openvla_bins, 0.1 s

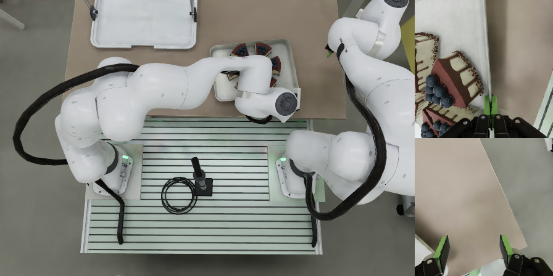R 500 -302 1092, 0 21 98, 88 47 -10, 74. L 211 -165 1153, -5 -20 98, 10 97 20, 5. Camera 1148, 0 -21 -98

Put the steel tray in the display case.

128 128 128 128 128 128 215 128 128 128 128 128 128 0
